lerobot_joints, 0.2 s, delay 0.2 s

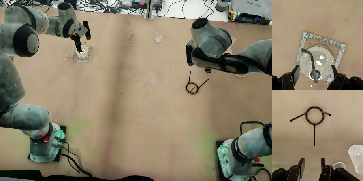R joints 21 -2 13 -129 -19 110 -49, 406 -345 233, -4 -39 -92, 100 2 -5, 36. L joints -2 24 -6 -119 4 144 59, 589 455 76, -1 1 -100, -93 -36 0, 66. Camera -230 22 1211, 43 2 -90, 9 -100 2
{"right_j1.pos": 21.1, "right_j2.pos": -2.4, "right_j3.pos": 12.7, "right_j4.pos": -128.7, "right_j5.pos": -19.1, "right_j6.pos": 109.8, "right_j7.pos": -48.8, "right_grip.pos": 41, "left_j1.pos": -1.7, "left_j2.pos": 24.1, "left_j3.pos": -6.0, "left_j4.pos": -118.8, "left_j5.pos": 4.1, "left_j6.pos": 143.8, "left_j7.pos": 59.4, "left_grip.pos": 75}

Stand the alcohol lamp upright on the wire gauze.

{"right_j1.pos": 21.1, "right_j2.pos": -2.4, "right_j3.pos": 12.7, "right_j4.pos": -128.7, "right_j5.pos": -19.1, "right_j6.pos": 109.8, "right_j7.pos": -48.8, "right_grip.pos": 40, "left_j1.pos": -1.4, "left_j2.pos": 13.7, "left_j3.pos": -6.8, "left_j4.pos": -117.3, "left_j5.pos": 2.0, "left_j6.pos": 132.4, "left_j7.pos": 60.4, "left_grip.pos": 73}
